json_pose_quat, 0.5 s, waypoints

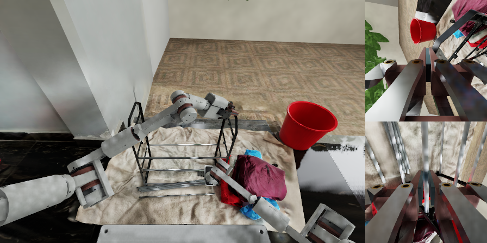R 596 -133 172, 56 -9 -82, 83 -2 56, 8. L 654 -214 560, 40 -73 -55, -26 49 -83, 0. Base. Camera 113 1 1051, 71 0 -71, 0 -100 0
{"right": {"position": [0.596, -0.133, 0.172], "rotation": [0.235, 0.690, 0.660, 0.181], "gripper": 0.008}, "left": {"position": [0.654, -0.214, 0.560], "rotation": [0.119, -0.217, 0.854, -0.457], "gripper": 0.000}, "base": [0.000, 0.000, 0.000]}

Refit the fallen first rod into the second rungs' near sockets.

{"right": {"position": [0.595, -0.136, 0.174], "rotation": [0.235, 0.690, 0.660, 0.183], "gripper": 0.000}, "left": {"position": [0.654, -0.213, 0.557], "rotation": [0.115, -0.219, 0.859, -0.449]}}
